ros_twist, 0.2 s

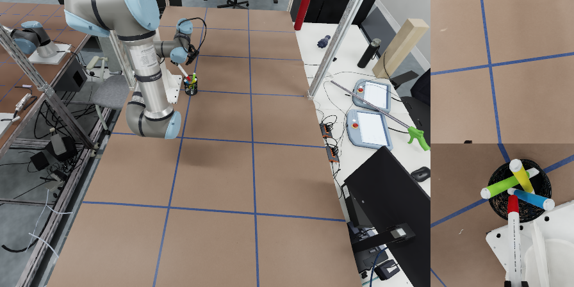R 132 12 198, -29 34 -89, -46 -87 -18, 15. L 470 742 290, 10 4 -99, -16 -99 -5, 88. Camera 420 -1129 1010, -3 57 -82, 100 6 1

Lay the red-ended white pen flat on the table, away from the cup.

right_twist: {linear: {x: 0.005, y: -0.012, z: 0.059}, angular: {x: 0.00, y: 0.00, z: 0.00}}
right_gripper: {position: 0.000}
left_twist: {linear: {x: 0.000, y: 0.000, z: 0.000}, angular: {x: 0.00, y: 0.00, z: 0.00}}
left_gripper: {position: 0.088}
